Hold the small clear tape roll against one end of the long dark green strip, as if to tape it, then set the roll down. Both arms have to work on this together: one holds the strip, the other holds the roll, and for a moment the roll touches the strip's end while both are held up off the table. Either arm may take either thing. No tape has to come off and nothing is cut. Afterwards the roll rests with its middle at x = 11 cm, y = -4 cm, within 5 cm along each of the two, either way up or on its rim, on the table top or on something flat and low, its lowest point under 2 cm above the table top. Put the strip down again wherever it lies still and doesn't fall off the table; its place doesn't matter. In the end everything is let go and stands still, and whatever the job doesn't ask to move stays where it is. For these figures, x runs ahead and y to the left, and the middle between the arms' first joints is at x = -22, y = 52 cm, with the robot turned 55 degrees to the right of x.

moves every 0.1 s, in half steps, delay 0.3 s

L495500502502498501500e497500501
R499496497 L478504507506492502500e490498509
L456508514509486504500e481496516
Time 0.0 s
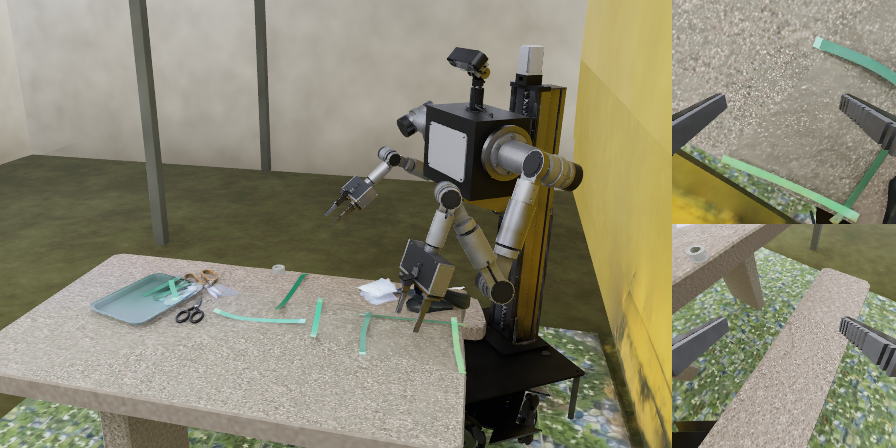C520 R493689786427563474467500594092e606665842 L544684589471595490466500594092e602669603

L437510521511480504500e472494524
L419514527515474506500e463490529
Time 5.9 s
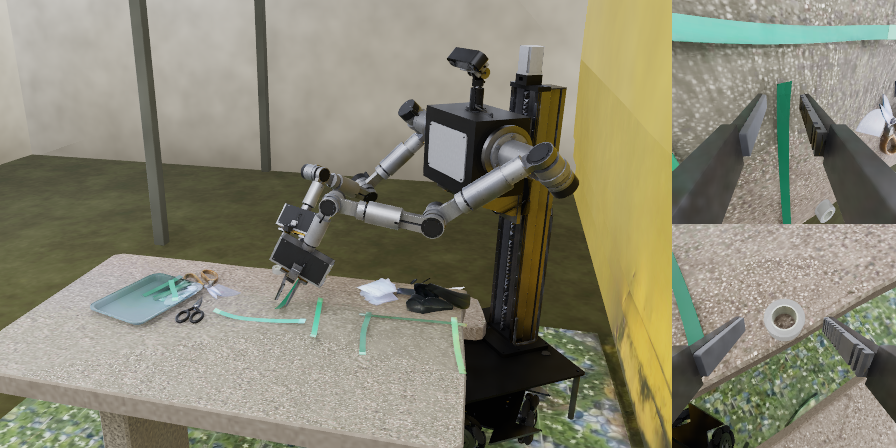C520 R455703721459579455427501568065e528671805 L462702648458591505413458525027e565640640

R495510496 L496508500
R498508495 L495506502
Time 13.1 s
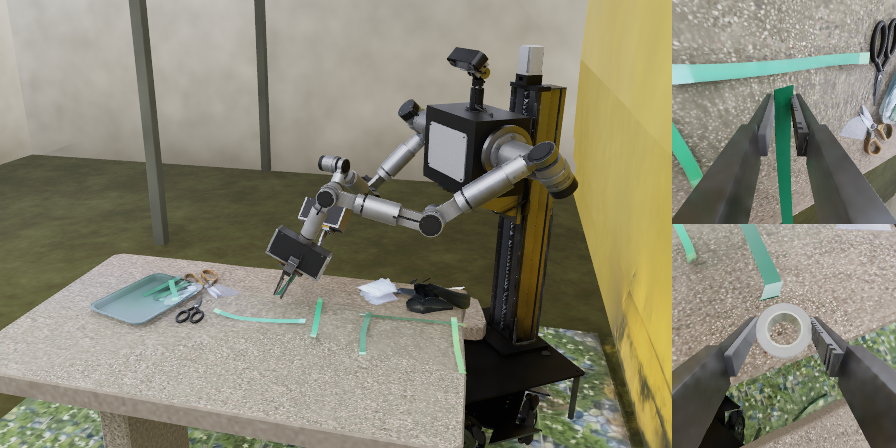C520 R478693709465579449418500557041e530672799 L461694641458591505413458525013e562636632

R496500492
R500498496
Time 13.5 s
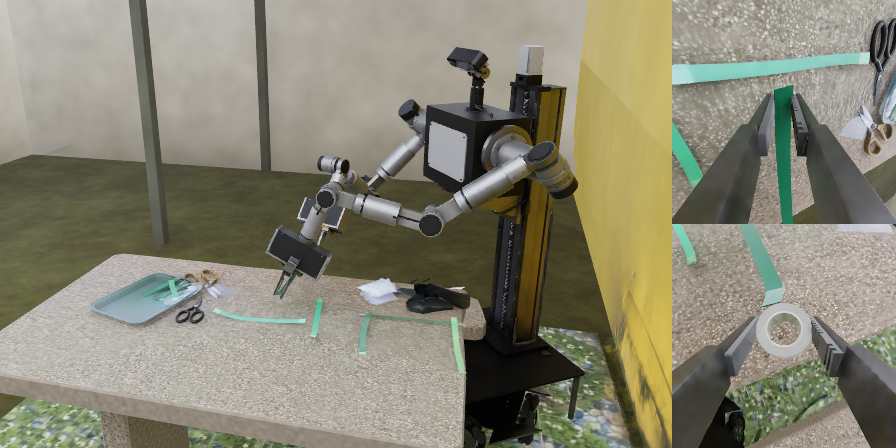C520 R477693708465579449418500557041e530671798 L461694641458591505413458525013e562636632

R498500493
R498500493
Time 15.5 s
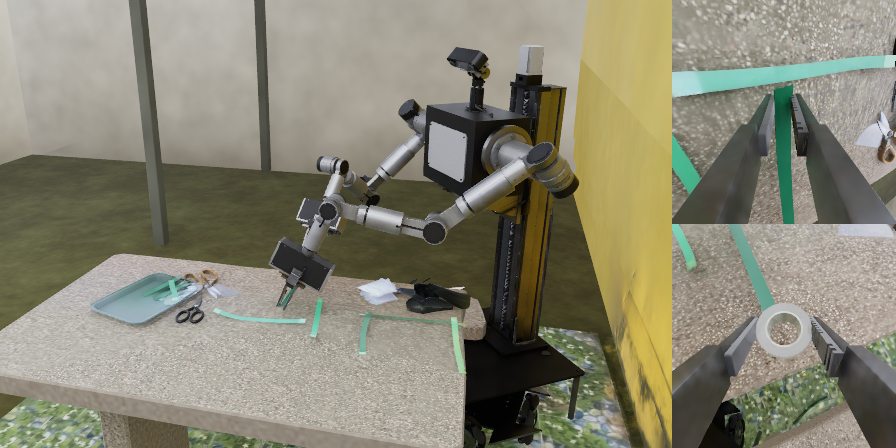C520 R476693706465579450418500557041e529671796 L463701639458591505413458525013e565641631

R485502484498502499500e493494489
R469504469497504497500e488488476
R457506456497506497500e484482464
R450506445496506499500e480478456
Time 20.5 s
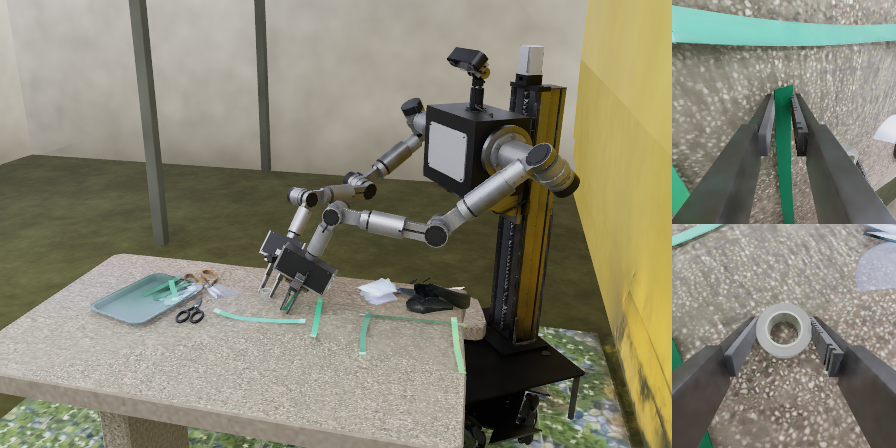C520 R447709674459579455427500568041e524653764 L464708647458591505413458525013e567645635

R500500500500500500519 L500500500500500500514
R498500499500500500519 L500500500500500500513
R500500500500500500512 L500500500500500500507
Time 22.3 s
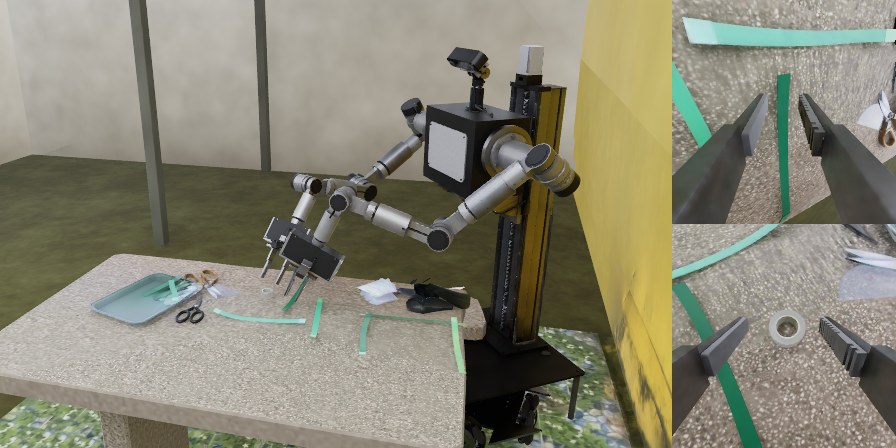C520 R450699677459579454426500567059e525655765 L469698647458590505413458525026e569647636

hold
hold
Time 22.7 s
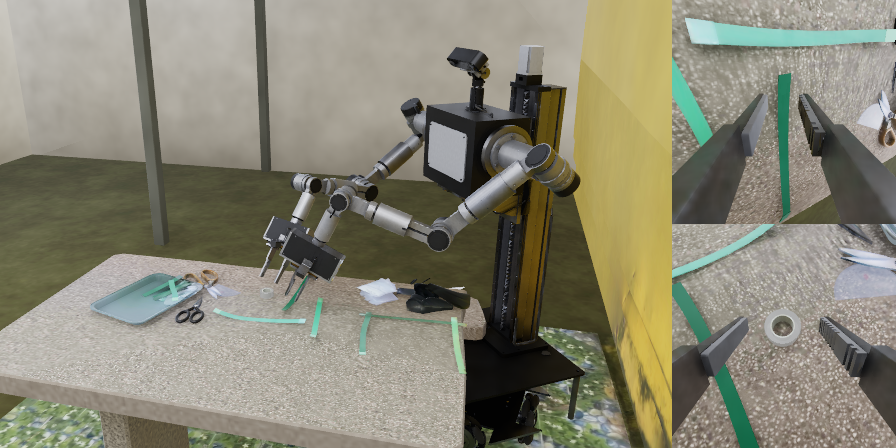C520 R449699678458579455427500568059e526656765 L469698647458590505413458525026e569647636

hold
hold
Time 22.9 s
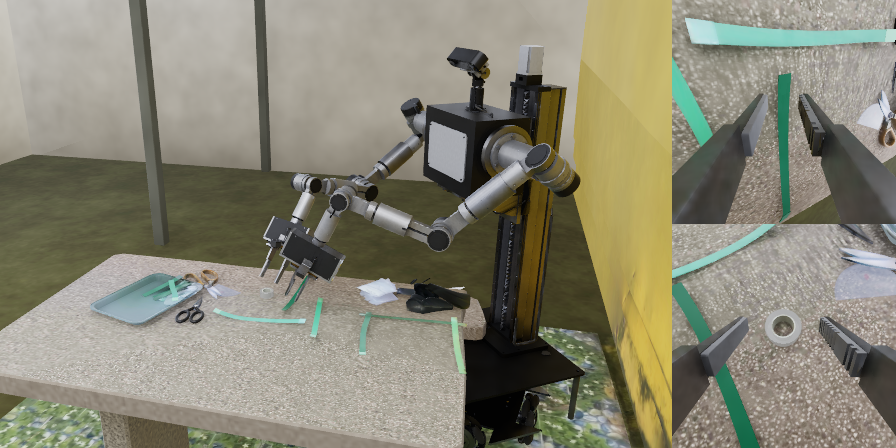C520 R450699678458579455427500568059e526656765 L469698647458590505413458525026e569647636

hold
hold
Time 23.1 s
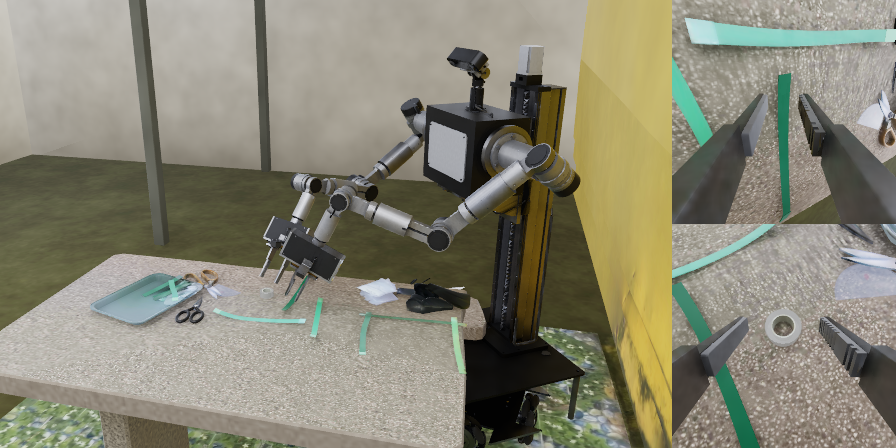C520 R450699678458579455427500568059e526656765 L469698647458590505413458525026e569647636

hold
hold
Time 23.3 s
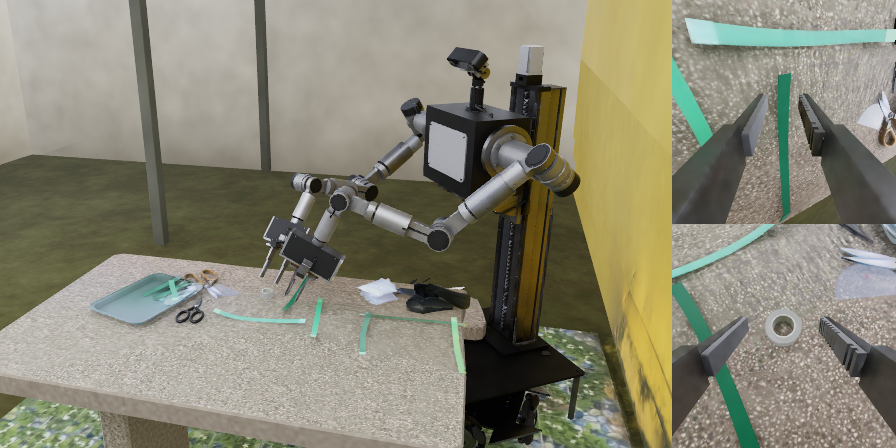C520 R450699678458579455427500568059e526656765 L469698647458590505413458525026e569647636

hold
hold
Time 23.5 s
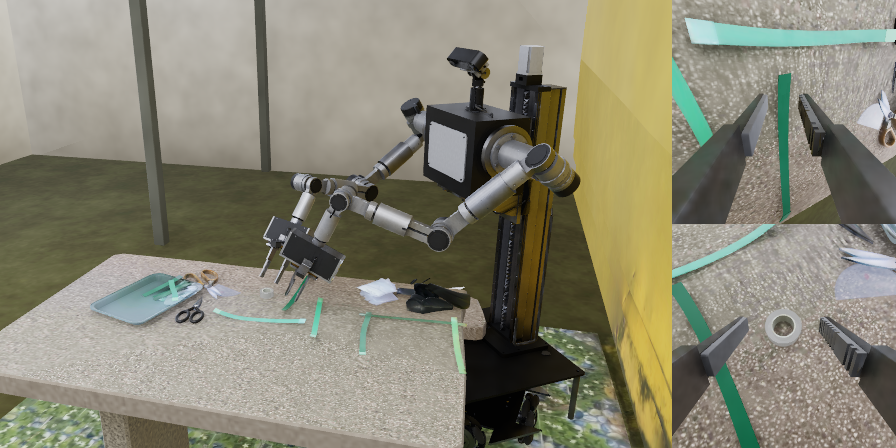C520 R450699678458579455427500568059e526656765 L469698647458590505413458525026e569647636

hold
hold
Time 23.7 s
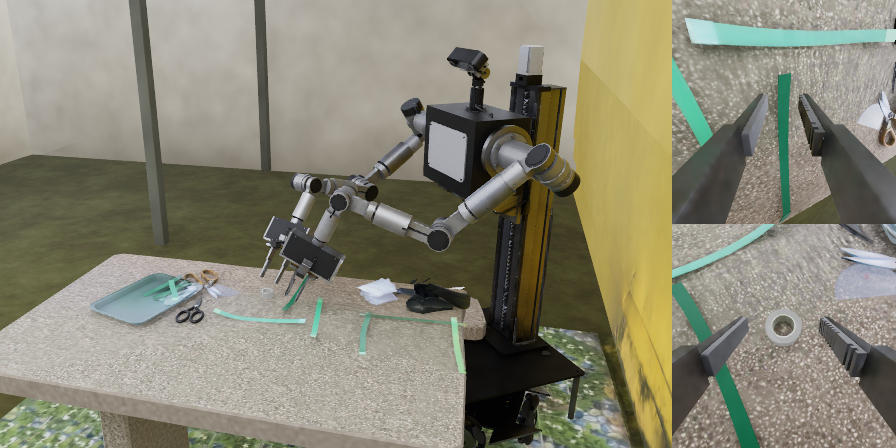C520 R450699678458579455427500568059e526656765 L469698647458590505413458525026e569647636

done
